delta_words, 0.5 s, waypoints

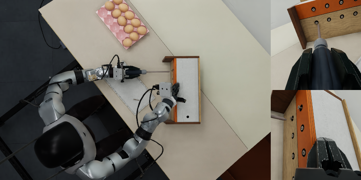R 183 1091 64, 46 50 73, 82 -56 -13, 0. L 11 1153 126, 100 3 2, 1 23 -97, 26. Camera 1221, 0 100 4, 100 0 0

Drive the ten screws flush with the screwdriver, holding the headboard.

R left 5 down 14 near 3 tipnear 1 tipleft 2 L left 2 up 3 away 4 tipnear 67 ccw 4 tipright 2 close 26
